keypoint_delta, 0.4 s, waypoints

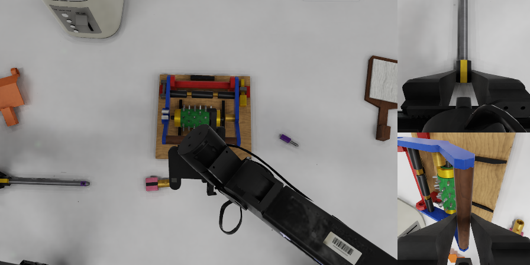R 10 653 142, -24 83 50, -2 51 -86, 19. L -457 744 66, 48 88 -1, -3 0 -100, 22. Camera 759, 0 97 24, 100 0 0

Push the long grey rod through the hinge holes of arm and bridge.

R500500500500510484501490517 L504464513498501523497501480
